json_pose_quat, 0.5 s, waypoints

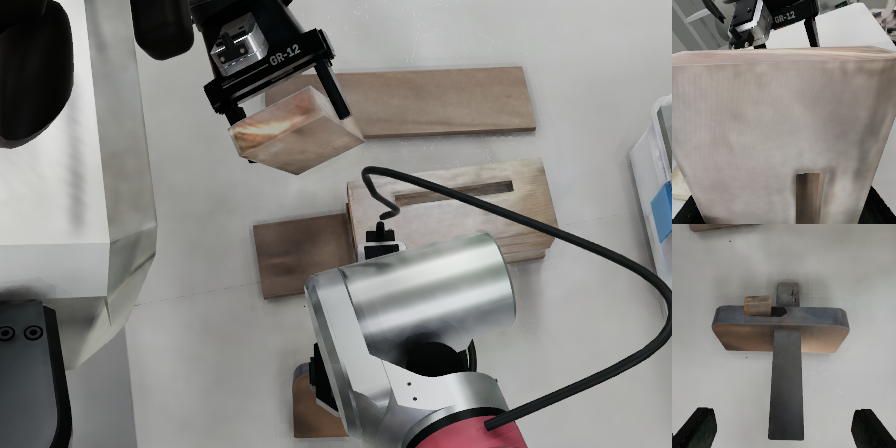R 237 -140 164, 0 0 -100, 99 -13 0, 85. L 204 115 179, 26 -90 -35, -93 -15 -33, 81. Camera 161 -311 988, 7 37 -93, 98 -19 0
{"right": {"position": [0.237, -0.140, 0.164], "rotation": [0.000, 0.753, 0.658, 0.000], "gripper": 0.085}, "left": {"position": [0.204, 0.115, 0.179], "rotation": [0.255, 0.559, -0.601, 0.510], "gripper": 0.081}}

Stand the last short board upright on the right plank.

{"right": {"gripper": 0.086}, "left": {"position": [0.178, 0.071, 0.171], "rotation": [0.314, 0.647, -0.384, 0.579], "gripper": 0.069}}
